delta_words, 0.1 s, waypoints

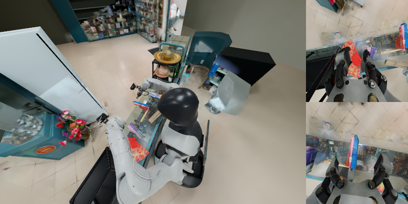R -187 853 743, -50 86 10, 24 3 97, 113. L -342 743 311, -44 83 35, 57 -4 82, 36. Camera 1041, -1 80 60, 100 1 0

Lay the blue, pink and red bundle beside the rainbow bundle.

R left 2 down 7 near 1 cw 1 tipright 2 close 1 L right 13 down 14 away 13 tipright 2 open 1
